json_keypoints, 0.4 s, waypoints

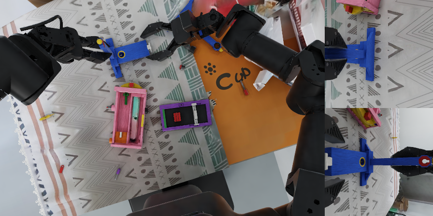R 493 -70 36, 3 91 -41, 100 -4 -1, 72. L 498 60 113, -2 -50 -87, 100 -3 -1, 20. Camera 271 -55 808, -1 -1 -100, -31 -95 1
{"right": {"points": [488.5, -179.2, 86.1, 446.9, -68.1, 36.9, 538.4, -72.0, 36.0]}, "left": {"points": [501.4, 119.9, 216.5, 518.6, 59.2, 112.5, 478.3, 60.5, 112.9]}}

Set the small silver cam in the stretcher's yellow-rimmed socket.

{"right": {"points": [436.4, -227.8, 123.6, 427.6, -119.4, 66.6, 479.1, -127.3, 67.5]}, "left": {"points": [501.5, 119.9, 216.6, 508.6, 59.6, 112.6, 488.6, 60.3, 112.8]}}
